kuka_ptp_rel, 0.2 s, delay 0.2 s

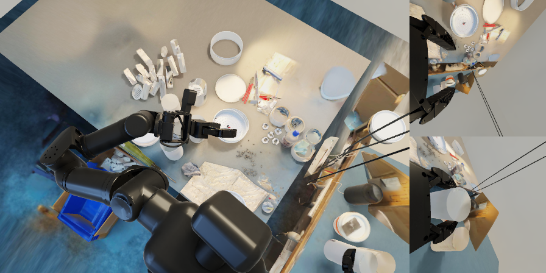R joints 65 -30 -40 -119 -66 5 20, 293 -481 236, 93 11 -36, -2 -94 -35, 83. L joints 40 58 34 -144 129 31 26, 358 165 375, 62 -64 -46, -9 -64 76, 105. Camera 60 57 1280, 23 18 -96, 60 -80 0

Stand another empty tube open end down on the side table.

R: PTP_REL {A1 -0.70, A2 0.72, A3 0.51, A4 4.07, A5 5.81, A6 -4.70, A7 1.56}
R: GRIP(65.6)
L: PTP_REL {A1 1.66, A2 -1.51, A3 2.60, A4 0.36, A5 -8.30, A6 4.52, A7 -3.29}
